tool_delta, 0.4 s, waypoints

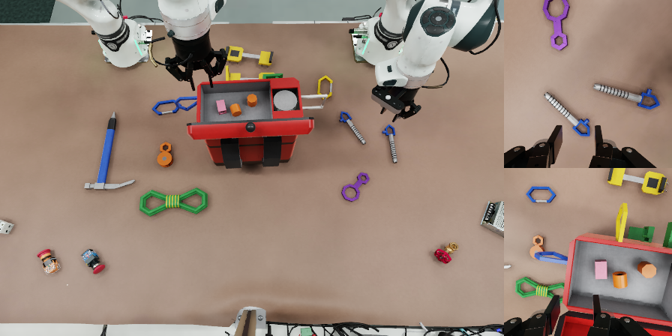R -134 624 444, -2 100 -3, 98 3 21, 41. L 424 845 479, 10 99 -8, -67 13 73, 40. Camera 1039, -2 94 33, 100 2 0

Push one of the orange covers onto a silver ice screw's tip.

R482578550496503482501 L451461594488499428501
